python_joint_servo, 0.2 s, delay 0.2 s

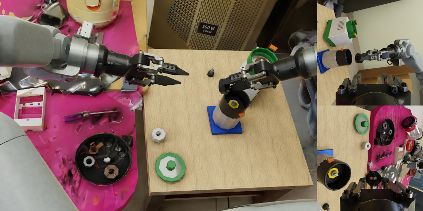R joints -121 -31 73 103 -27 37 -1, 462 -98 188, 13 74 -66, -7 67 74, 35. L joints 125 56 -48 -87 -143 29 69, 446 32 241, -10 -98 -19, -16 -17 97, 45. Camera 3 205 869, 50 -16 -85, -9 -99 14
right.servo_j([-2.117, -0.535, 1.282, 1.806, -0.472, 0.651, -0.010])
right.gripper.move(0.035)
left.servo_j([2.189, 0.970, -0.836, -1.514, -2.497, 0.513, 1.212])
left.gripper.move(0.045)

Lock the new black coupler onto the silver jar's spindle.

right.servo_j([-1.983, -0.746, 1.152, 1.729, -0.096, 0.688, -0.312])
right.gripper.move(0.000)
left.servo_j([2.189, 0.970, -0.833, -1.514, -2.498, 0.512, 1.213])
left.gripper.move(0.046)
